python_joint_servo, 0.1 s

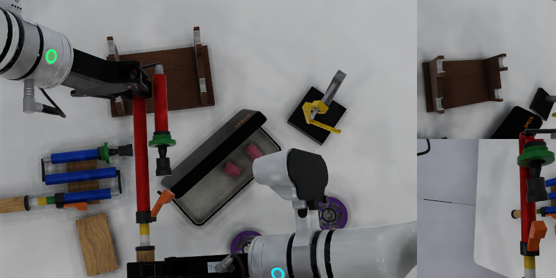R joints 6 108 -124 -114 -116 -55 218, 209 80 184, 13 85 -51, 1 -51 -86, 28. L joints -62 -87 110 56 89 80 160, 410 63 207, 1 -50 -86, -14 -86 50, 15. Camera 152 22 924, 25 -4 -97, -16 -99 0
right.servo_j([0.101, 1.889, -2.161, -1.994, -2.031, -0.952, 3.797])
right.gripper.move(0.028)
left.servo_j([-1.079, -1.516, 1.928, 0.973, 1.554, 1.404, 2.785])
left.gripper.move(0.015)

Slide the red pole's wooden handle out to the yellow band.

right.servo_j([0.097, 1.890, -2.163, -1.999, -2.040, -0.945, 3.791])
right.gripper.move(0.035)
left.servo_j([-1.079, -1.516, 1.928, 0.973, 1.552, 1.410, 2.786])
left.gripper.move(0.000)
